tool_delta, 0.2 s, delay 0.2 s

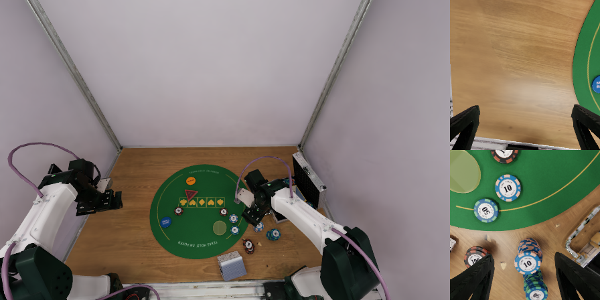R 120 712 317, -13 98 12, 61 -2 79, 57. L -444 659 317, -3 99 16, 98 0 20, 88. Camera 817, 1 72 69, 100 -1 0

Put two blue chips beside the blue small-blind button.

R464506501503497496501 L500500500500500500501
